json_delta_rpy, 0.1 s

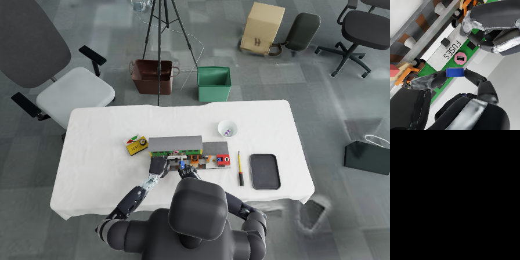R 339 60 115, 88 43 -21, -13 63 76, 25, tips 17 17 127, 21 73 147, 6 39 86, -11 34 83, -29 33 81. L 378 144 77, 66 -13 -74, 75 13 64, 0, tips -35 23 127, -30 58 142, -11 34 85, 6 36 82, 22 39 80. Camera -10 -12 1197, 46 2 -89, 7 -100 2

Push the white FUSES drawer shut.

{"right": {"position": {"x": 1.2, "y": 3.5, "z": -1.2}, "rotation": {"roll": 1.1, "pitch": 0.5, "yaw": -0.1}, "grip": 0.00}}
